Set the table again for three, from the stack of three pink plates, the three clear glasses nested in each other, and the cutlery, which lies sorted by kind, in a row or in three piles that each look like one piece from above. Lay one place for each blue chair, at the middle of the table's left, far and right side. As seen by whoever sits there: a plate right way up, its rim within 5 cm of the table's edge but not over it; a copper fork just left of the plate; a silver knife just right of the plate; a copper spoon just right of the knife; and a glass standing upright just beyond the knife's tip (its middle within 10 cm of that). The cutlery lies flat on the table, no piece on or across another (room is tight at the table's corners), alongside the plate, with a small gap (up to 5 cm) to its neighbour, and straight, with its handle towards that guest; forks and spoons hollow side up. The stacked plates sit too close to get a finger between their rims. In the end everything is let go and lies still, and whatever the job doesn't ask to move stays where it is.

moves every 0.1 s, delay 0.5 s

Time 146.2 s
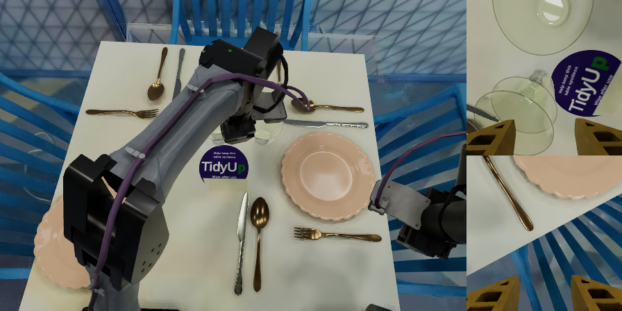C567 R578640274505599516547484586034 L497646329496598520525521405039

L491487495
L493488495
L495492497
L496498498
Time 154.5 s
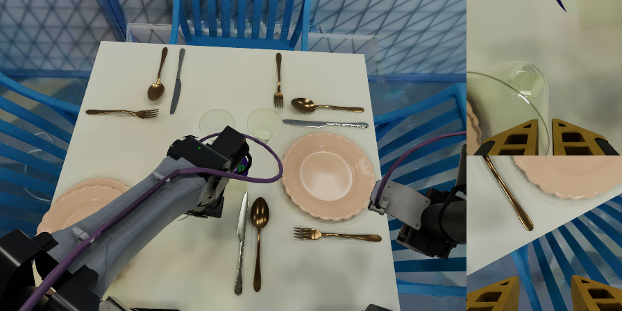C567 R578640274505599516547484586034 L476661287479598503597521486007

L499493495497500501500
L498485490495499502500
L500469492495499500508
L503453496496499498508
L488453509498493491507
L470459515498487486500
L444471514499481483500
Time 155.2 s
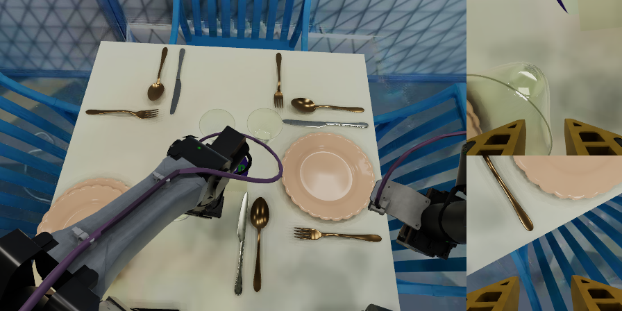C567 R578640274505599516547484586034 L475661287478598503596522486024

L435478511501480480500
L434484501503480479500
L435492492504481478500
L439497482507480478500
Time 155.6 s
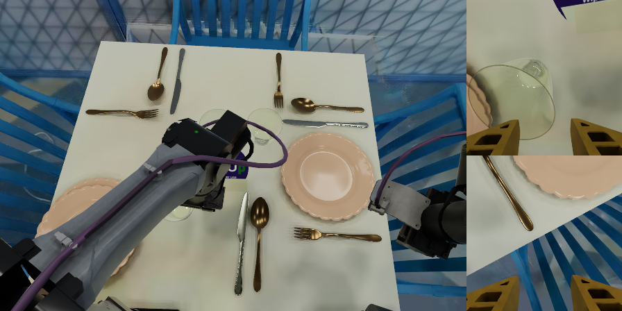C567 R578640274505599516547484586034 L474652290481598501598519490033

L442498479511480478500
L447497471515479479500
L450497468518478480500
L458498459521477482500
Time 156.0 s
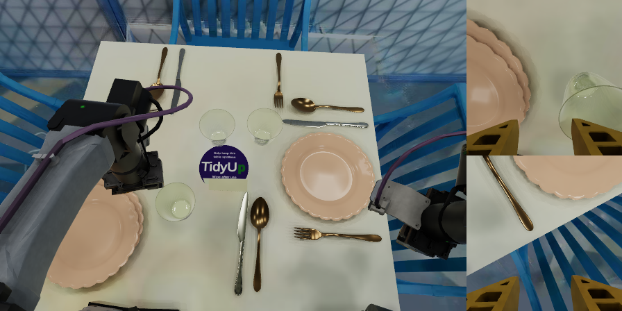C567 R578640274505599516547484586034 L449648294496600498597505522034

L463499455524476484500
L474502449527473487500
L480504447529471491500
L493506453527473494500
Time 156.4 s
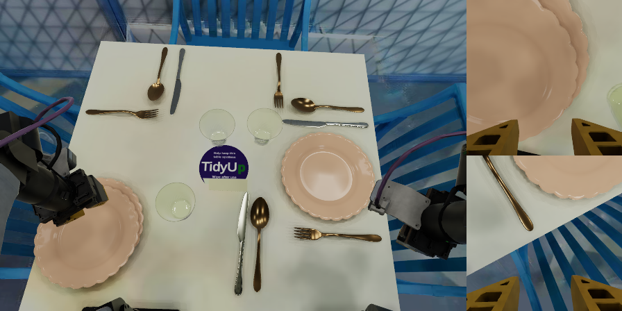C567 R578640274505599516547484586034 L425650282514599504583486554034

L498507461524475498500
L503504477519483500496
L504501488515487501500
L501496500511495503500
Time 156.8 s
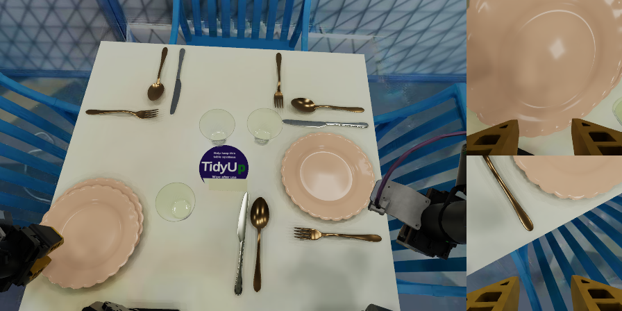C567 R578640274505599516547484586034 L410654260524593527550464579034

L500494506509499503500
L498492509508501504500
L498492509508500503500
L498493508507500503500
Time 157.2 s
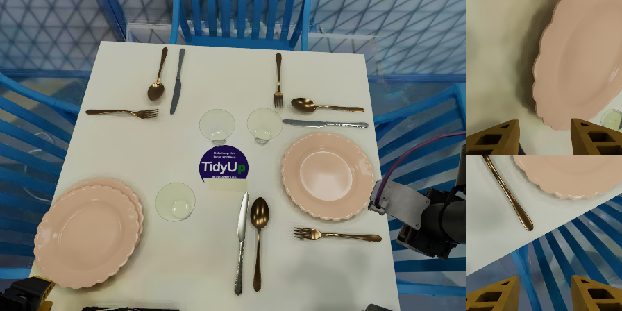C567 R578640274505599516547484586034 L410660244518586548518449584032

L499493508507500503500
L499494507506500503500
L500495505504500502500
L501496503
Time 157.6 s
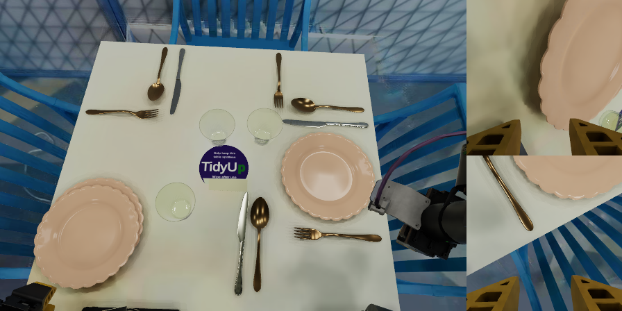C567 R578640274505599516547484586034 L411660242516585551516447583031

L501497501
L502498500
L502499500
L502500500
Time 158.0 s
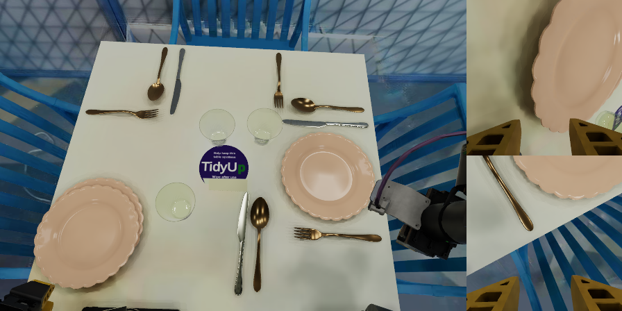C567 R578640274505599516547484586034 L410659244515583554518444581031

L502500500
L502500500
L502500500
hold
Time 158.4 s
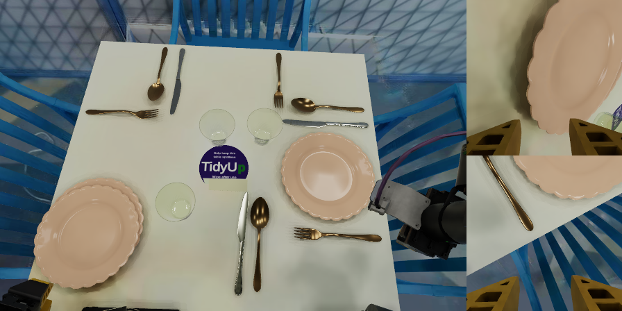C567 R578640274505599516547484586034 L410658245513582556519443580031

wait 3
L497504500505502502500
L495509501510504504500
L494521500518503502500
L493532500523501499500
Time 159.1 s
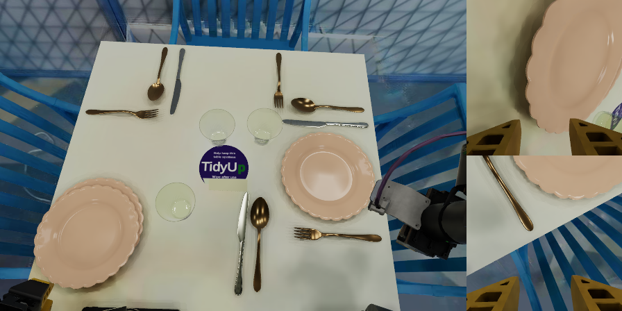C567 R578640274505599516547484586034 L410658245514582556518442580031

L493532504518499499500
L493526510511498502500
L493517514505499505500
L494514516503499504500
L498512516502500501500
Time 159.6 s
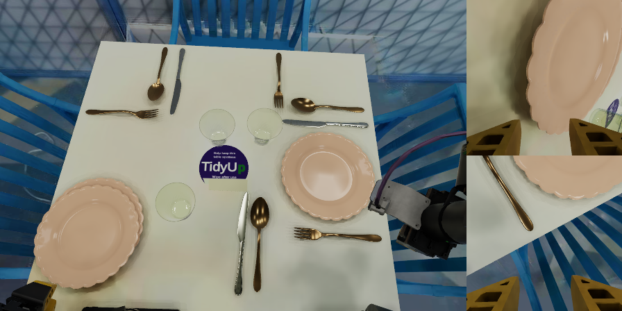C567 R578640274505599516547484586034 L411662244517575564516434573031

L502511516502501500500
L500508511502500500480
L497506507501499501480
L494504503501498501490
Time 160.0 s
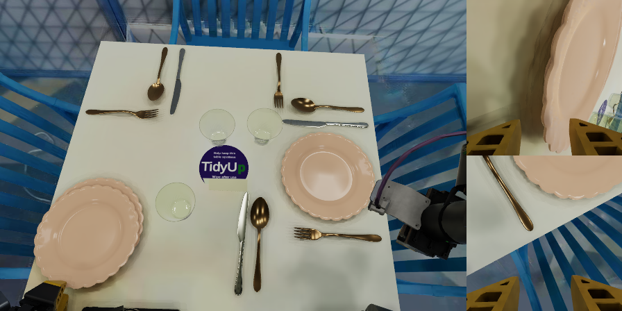C567 R578640274505599516547484586034 L412669247517567573513425565031

L495504503
L495503502
L495503502
L500494505502499498500
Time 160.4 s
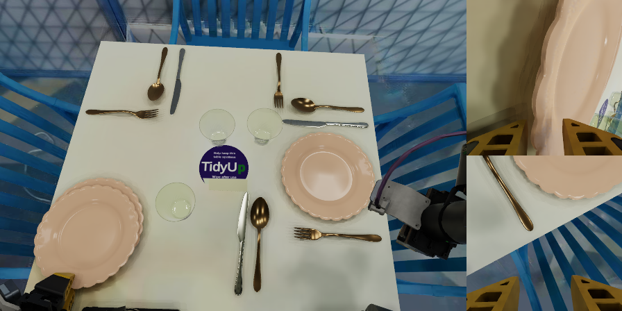C567 R578640274505599516547484586034 L414671251519566573514425564016

L505484507503499495500
L506472508504500495494
L506461509504500496494
L501462506503500500490
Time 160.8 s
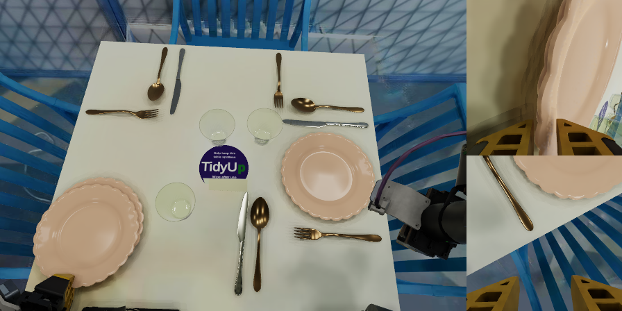C567 R578640274505599516547484586034 L413671251518566573513425564012

L497469503501501502492
L498482499499501501494
L498490497498502501495
L499494497497501501495
